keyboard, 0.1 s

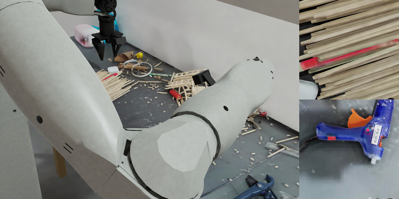R 148 544 838, -40 82 41, 71 0 71, 46. L -163 590 1386, -1 100 -3, -81 -2 -59, 60. Camera 703, 0 49 87, 100 0 0

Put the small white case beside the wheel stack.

L> d2 w9
